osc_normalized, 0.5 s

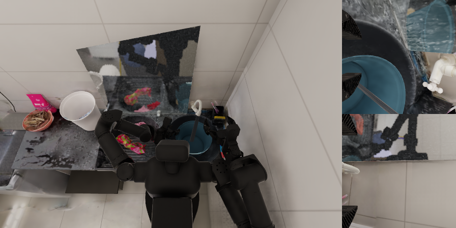R 266 -229 470, 95 14 -27, 14 -99 0, 105. L 389 -18 56, 54 -47 -69, -56 -82 13, 57. Camera -173 4 1275, 50 1 -87, 0 -100 0

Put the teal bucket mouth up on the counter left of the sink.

[0.000, 0.000, 0.000, 0.000, 0.000, 0.000, -1.00, 0.009, -0.026, -0.026, 0.000, 0.000, 0.000, -0.06]
